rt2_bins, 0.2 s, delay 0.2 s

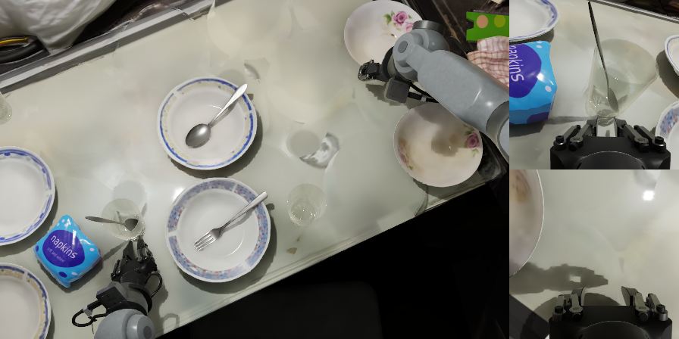R 698 -231 36, 29 4 -96, 31 94 13, 57. L 367 336 26, 73 9 -67, 35 -90 27, 25. Camera 137 96 1249, 29 -2 -96, -8 -100 0

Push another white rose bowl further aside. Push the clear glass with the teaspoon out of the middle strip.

0 111 119 146 121 131 122 96 149 137 127 129 131 139 185
